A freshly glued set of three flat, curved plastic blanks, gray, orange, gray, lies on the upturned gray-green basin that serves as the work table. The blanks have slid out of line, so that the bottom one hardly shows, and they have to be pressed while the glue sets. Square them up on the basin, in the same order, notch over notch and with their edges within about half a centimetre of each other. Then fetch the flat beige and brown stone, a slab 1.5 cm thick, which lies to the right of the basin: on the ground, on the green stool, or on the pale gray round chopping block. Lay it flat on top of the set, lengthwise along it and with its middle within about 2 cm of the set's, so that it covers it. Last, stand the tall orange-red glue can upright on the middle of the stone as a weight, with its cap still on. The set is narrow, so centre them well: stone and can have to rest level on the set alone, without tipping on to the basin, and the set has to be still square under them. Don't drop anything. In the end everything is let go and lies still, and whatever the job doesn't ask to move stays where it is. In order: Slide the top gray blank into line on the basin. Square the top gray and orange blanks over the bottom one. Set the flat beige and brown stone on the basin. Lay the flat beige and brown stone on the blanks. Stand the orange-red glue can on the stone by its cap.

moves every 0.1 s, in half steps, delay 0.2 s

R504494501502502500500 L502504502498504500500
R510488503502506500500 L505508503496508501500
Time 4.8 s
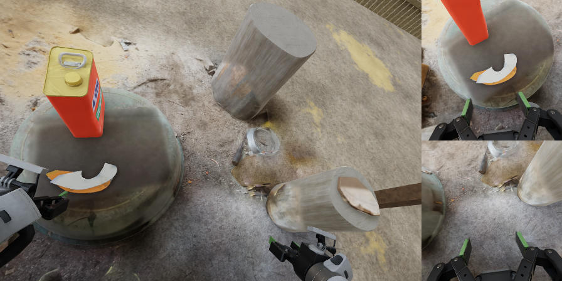C559 R619661246506588548598503483088e581621100 L439656277507586551599502484087e434620125

R525472506504512497500 L509520509492516501500
R536460509506518497500 L514526514488522502500
R544450512506522497500 L517534518484528502492
R546448511505522495500 L517532520484530504492
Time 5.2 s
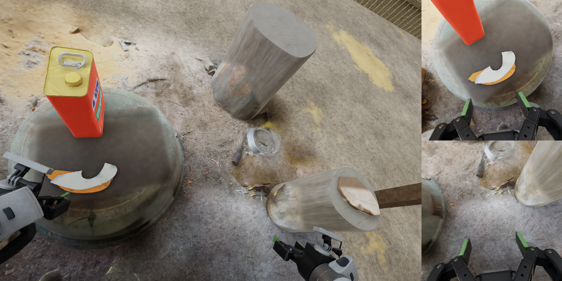C559 R622657247509586550597503477088e580620101 L440660278510588547597502476087e432617128

R532462510503516495500 L510522515488520502494
R530464512506516497500 L510522513490520503493
R538458511508520497500 L512528512487526506493
R536462509503516495500 L512526512488520504493
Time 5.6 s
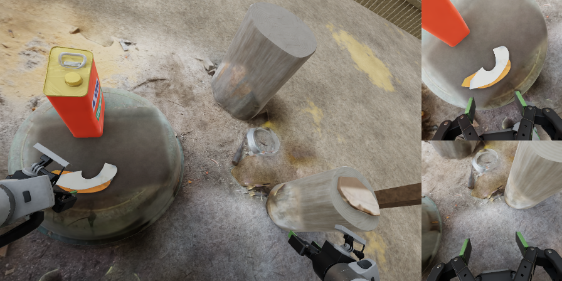C559 R630647249518584552593503463088e575617105 L443666281515592535591501458079e427610138

R532464510501518496500 L511524519489520506493
R536454513505522495500 L512526512489526508493
R534458509505516495500 L512524510491520505493
R532464510503516495500 L511524517491520507490
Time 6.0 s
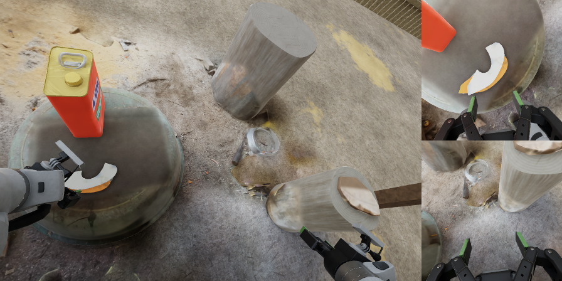C559 R637639251527581552587502451088e572614110 L446672283516596525582501443070e425604147

R538458511505520495500 L510528515491526509492
R534460509503516495500 L510526513491520507494
R534464509501516496500 L513524518491520507493
R538456511505520495500 L510526515491528509493
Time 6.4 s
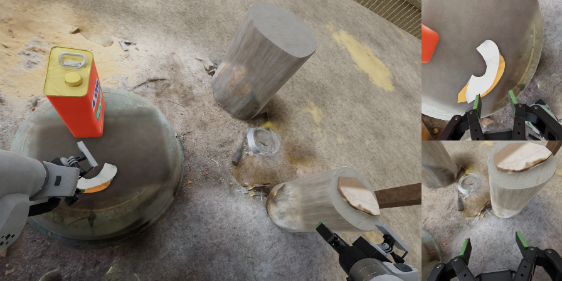C559 R645630252537578551580501440088e569611115 L449678286514598515572501430057e424600156

R534460509503518493500 L510526513491520507494
R528468510501516496500 L511524517493518509500
R529466508503516495500 L508520511495520509500
R531460508503516493500 L510522511493518509500
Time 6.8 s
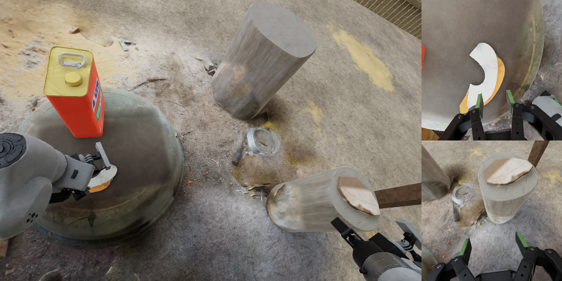C559 R652622254545575548572501431088e567607122 L451683289510599508560500420050e426596167

R519480507502510498500 L506516511495512505500
R515484506500508498500 L503510510497510505500
R515482504502508498500 L503510504497510505500
R517480504502508498500 L505512505497510505500
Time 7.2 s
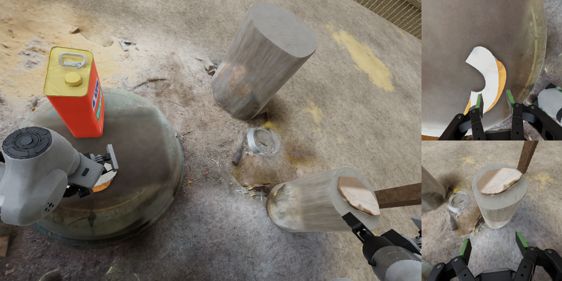C559 R657616255551573545566501425088e566605127 L453687291505600503550500413050e428594173

R513488504500506498500 L505510507499508504500
R511488504500506498500 L503506506499508504500
R509490505 L503506504499506504500
R508490503500504498500 L505508505498506502500
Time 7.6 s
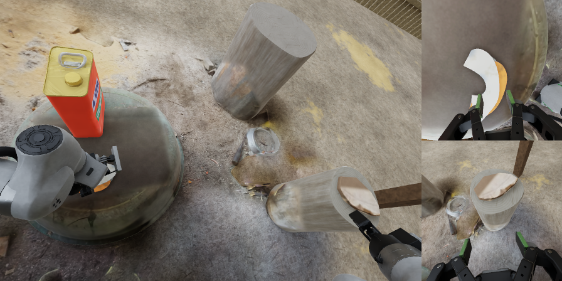C559 R660613256554572544562500422088e566604129 L453689291502600501544500410050e429594176

R510488501500506498500 L505508505498506502500
R508490501 L503506506498506502500
R503496504 L501502504
hold
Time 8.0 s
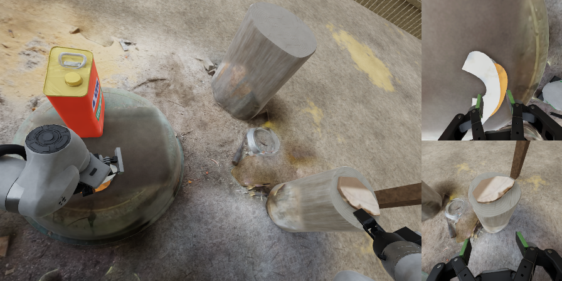C559 R661610256557571542559500420088e566603131 L454691292500600500540500408050e430593178

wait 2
L500504500
L500508498
L500522498
L500534500502498500500
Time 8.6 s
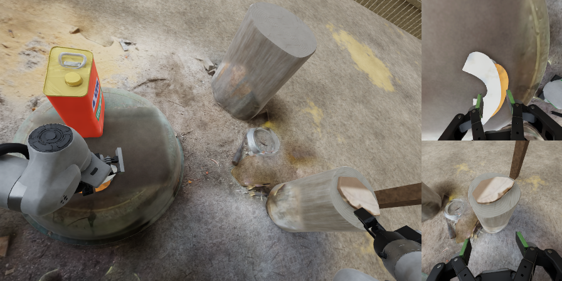C559 R661610257557571542559500420088e566602132 L454691292500600499540499408050e430593179

L500536500
L500528500
L498514502
L498508502
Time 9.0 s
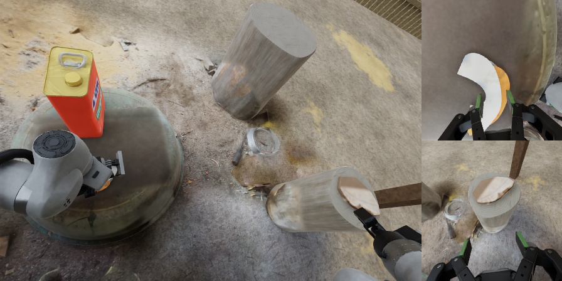C559 R661610257557571542559500419088e566602132 L454697292500600500540500408050e430593180

L498506502
L498504500
L498502502500500500475
L498502502500500500475
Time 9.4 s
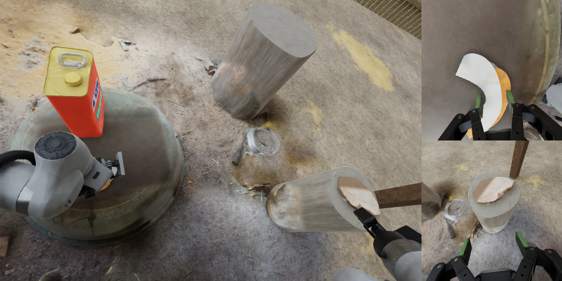C559 R661610257557571542559500419088e566602132 L454699292500600500540500408050e431593180

L498502502500500500477
L500502502500500500487
L500502500500500500492
L500502500500500500492
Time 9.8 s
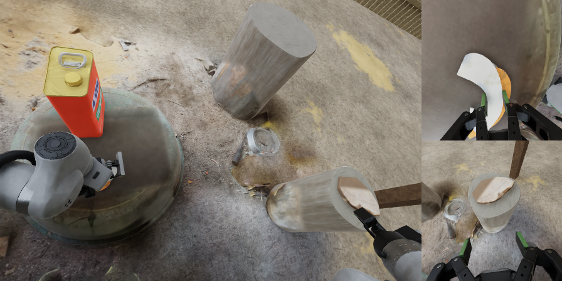C559 R661610257557571542559500419088e566602132 L454699292500600500540500408033e431593180

L500502500500500500492
L500500500
L500496500
L500490500
L500490500
L500490498
L495494495500508500490
L491494491500514500490
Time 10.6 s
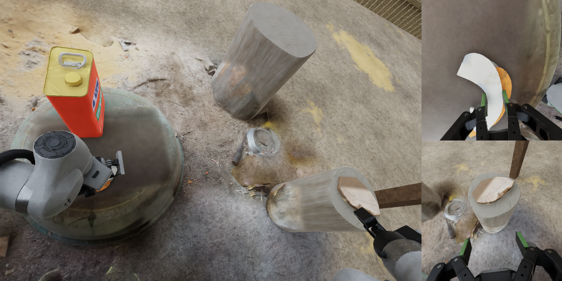C559 R661610257557571542559500419088e566602132 L454698292500600500540500408033e431593180

L484496486500522500490
L479496483500526500490
L481496483500526500490
L484496486500522500490
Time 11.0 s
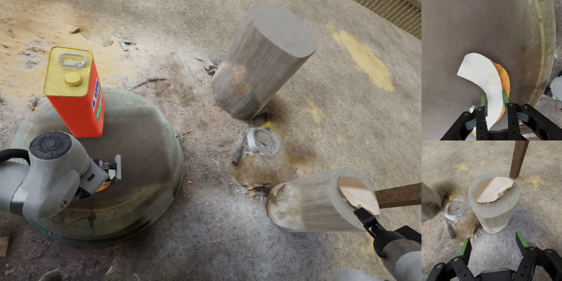C559 R661610257557571542559500419088e566602132 L452698291500600500528500404033e430593179

L488496488500518500490
L495496493500510500490
L495496491500510500490
L492496489500516500490
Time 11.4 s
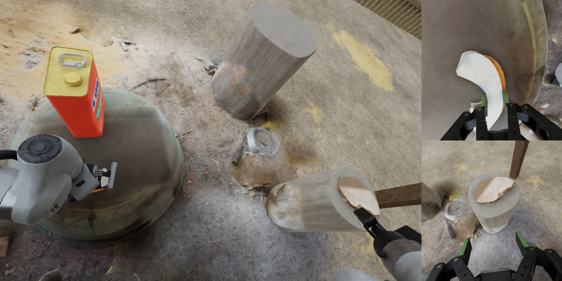C559 R661610257557571542559500419088e566602132 L448698289500600500514500401033e427594176

L490496489500514500490
L493494491500508500490
L497496494500506500490
L497496496
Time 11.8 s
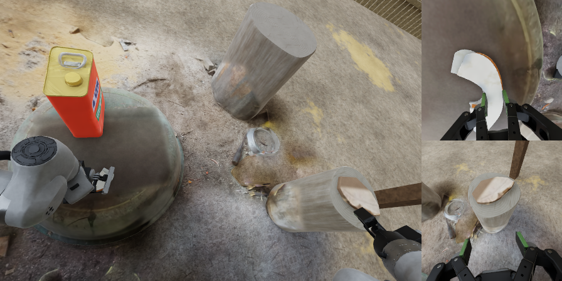C559 R661610257557571542559500419088e566602132 L447697287500600500505500400033e426594175

L499496496
L501496496
L501498496
L502496498
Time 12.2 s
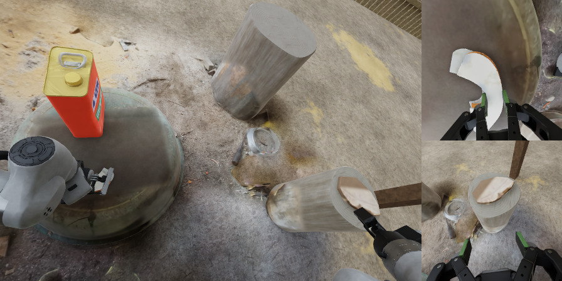C559 R661610257557571542559500419088e566602132 L446697287500600500502500400033e426594174

hold
hold
hold
hold
hold
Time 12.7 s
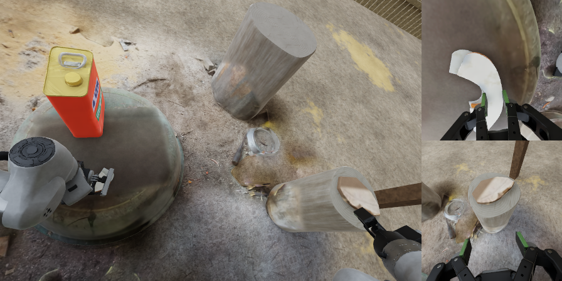C559 R661610257557571542559500419088e566602132 L446697287500600500502500400033e425595174

L500500500500502500490
L500504502
L500506502
L500510502
L500514502
L500512502500502500514
L500508502500502500509
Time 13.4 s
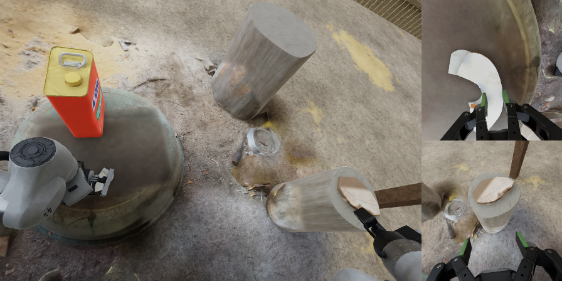C559 R661610257557571542559500419088e566602132 L446698287500600500502500400033e425595174

L501506504500502500509
L501508504
L500506502
L500504502
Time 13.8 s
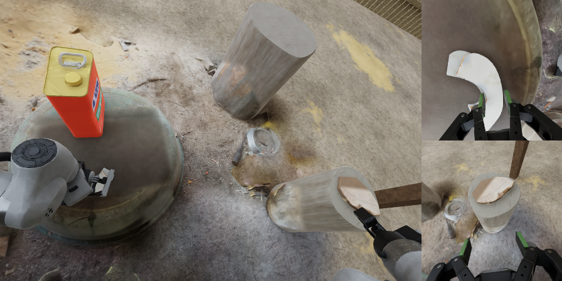C559 R661610257557571542559500419088e566602132 L446699287500600500501500400042e426594175

hold
hold
L500504500500500500483
L500504500500500500483
L500502502500500500485
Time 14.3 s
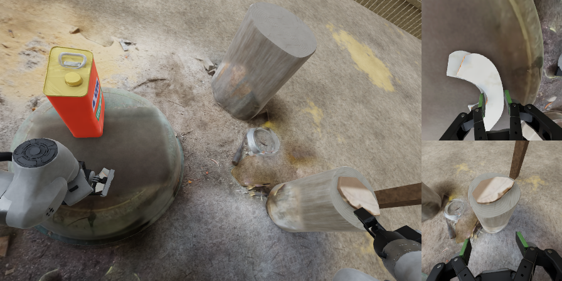C559 R661610257557571542559500419088e566602132 L446700287500600500501500400041e426594175

L500502502500500500491
L500502502500500500491
L500502502500500500491
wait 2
L500500500
hold
L500498500
L500496500500498500490
L505496503500490500490
L509496507500484500490
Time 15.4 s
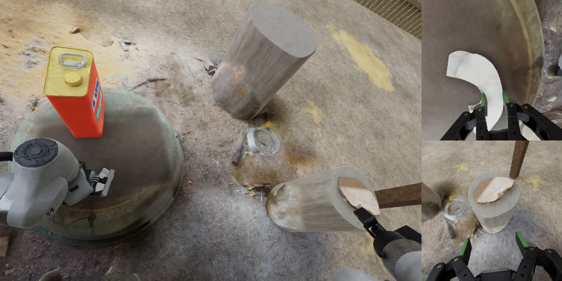C559 R661610257557571542559500419088e566602132 L446700287500600500501500400033e426594176

L513496508500484500490
L513496508500484500490
L511496506500486500490
L509496505500490500490
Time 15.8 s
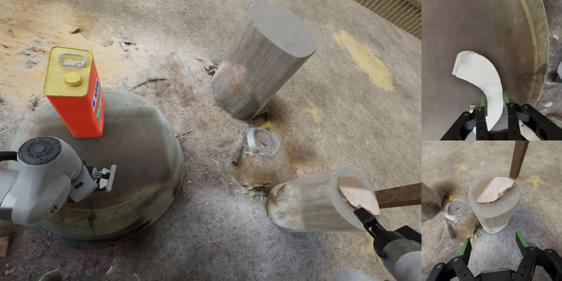C559 R661610257557571542559500419088e566602132 L448700289500600500511500401033e427594177

L507496503500492500490
L504496501
L502496500
L502496498
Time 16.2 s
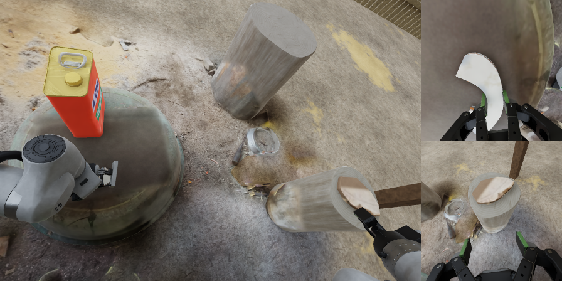C559 R661610257557571542559500419088e566602132 L449700290500600500518500402033e428594178

L502496498
L502496498
L500496498
L500496498
hold
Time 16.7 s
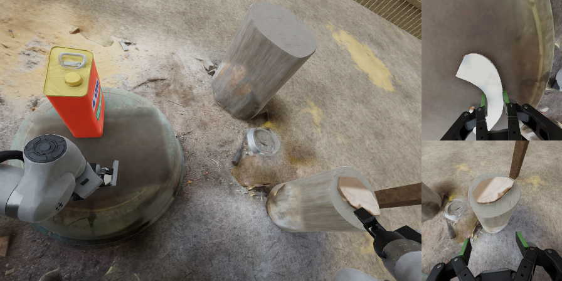C559 R661610257557571542559500419088e566602132 L450700290500600500518500402033e428593178

hold
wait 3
L500500500500498500490
L500502500
L500504500500496500490
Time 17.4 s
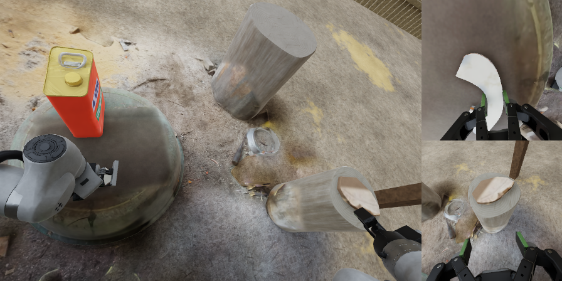C559 R661610257557571541559500419088e566602132 L450699290500600500519500402033e428594178

L500506500500498500516
L500506500500498500516
L500504502500500500516
L500502502500500500515
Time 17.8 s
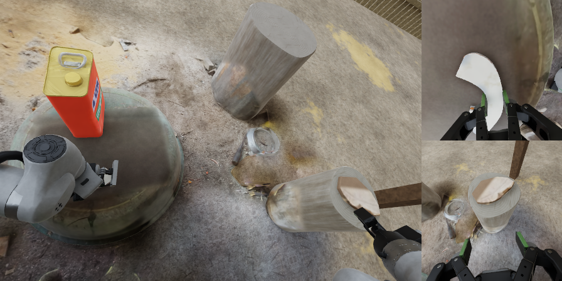C559 R661610257557571541559500419088e566602132 L450700290500600500520500402034e428594178

L500502502500500500506
hold
L500494502
L500486500
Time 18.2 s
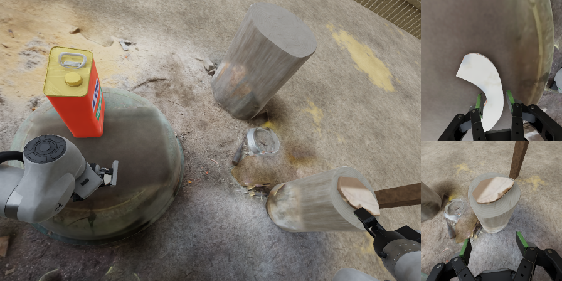C559 R661610257557571541559500419088e566602132 L450700290500600500520500402049e428594178

L500470498
L499460496
L500464498
L500476498
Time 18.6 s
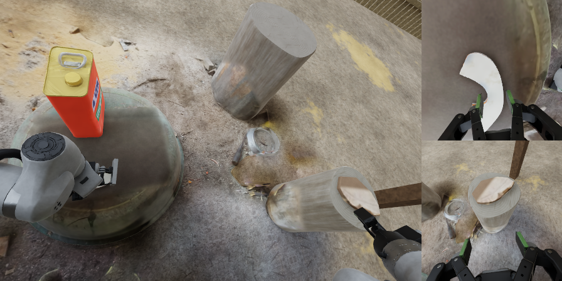C559 R661610257557571541559500419088e566602132 L450695290500600500520500402049e428594177

L502492498
hold
hold
hold
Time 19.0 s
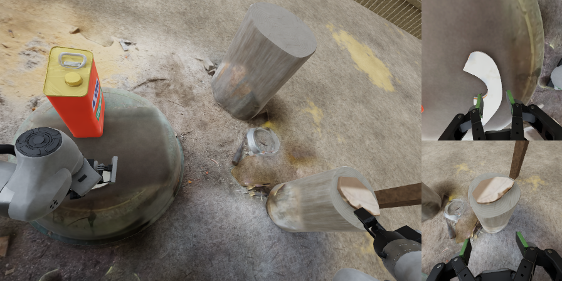C559 R661610257557571541559500419088e566602132 L450692290500600500520500402049e428594176

R505500503
R511500508500498500500
R523500521498492502500
R533500530497488505500
R540500541495486509500
R543498544495484509500
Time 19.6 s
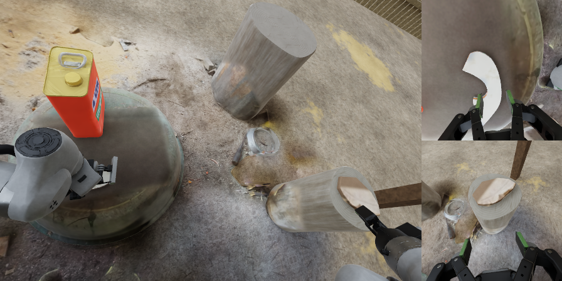C559 R665611259555572542562499421088e569601135 L450692290500600500520500402049e428594176

R545498546495484507500
R545498544495484507500
R543506544495484507500
R545512544493484509500
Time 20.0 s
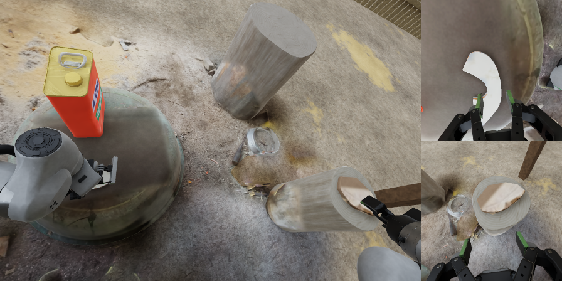C559 R674611268547576545570499428088e579596143 L450692290500600500520500402049e428594176

R545520544493484507500
R541522545493484507500
R541524543495486505494
R543524542495486505494
